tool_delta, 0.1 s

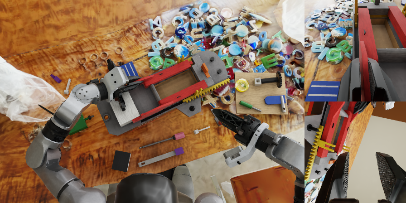R 157 626 113, -72 42 55, -41 -90 14, 31. L -36 738 234, 84 39 38, 41 1 -91, 6. Camera 846, 0 97 23, 100 0 0

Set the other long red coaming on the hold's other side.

R500500500500500500501 L499501502501499499494
